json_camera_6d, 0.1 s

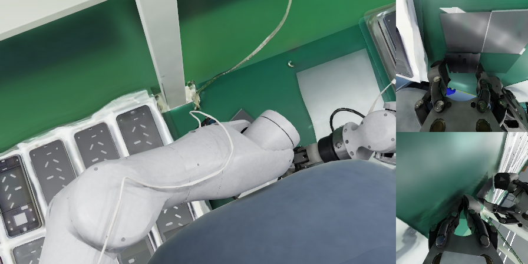R 174 74 1063, -68 31 66, -70 -1 -72, 0. L 88 84 1046, -8 25 97, 68 -70 23, 62. Camera 1068, 0 -18 -98
{"right": {"position": [0.174, 0.074, 1.063], "rotation": [0.217, 0.950, -0.224, -0.696, -0.011, -0.718], "gripper": 0.000}, "left": {"position": [0.088, 0.084, 1.046], "rotation": [-0.729, -0.674, 0.118, 0.680, -0.695, 0.233], "gripper": 0.062}}

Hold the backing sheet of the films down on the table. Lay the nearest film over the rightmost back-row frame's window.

{"right": {"position": [0.181, 0.080, 1.069], "rotation": [0.216, 0.948, -0.236, -0.715, -0.011, -0.699], "gripper": 0.000}, "left": {"position": [0.085, 0.081, 1.028], "rotation": [-0.683, -0.717, 0.138, 0.727, -0.650, 0.219], "gripper": 0.057}}
